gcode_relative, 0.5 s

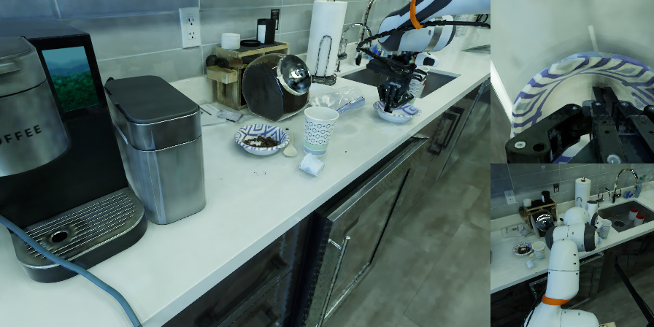R 679 -309 20, 1 1 -100, 100 -4 1, 8. Camera 91 566 404, 74 -40 -55, -46 -89 2

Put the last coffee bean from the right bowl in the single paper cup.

G91 G1 X-12.5 Y73.0 Z89.8 A-0.3 B0.4 C16.4 S0.0
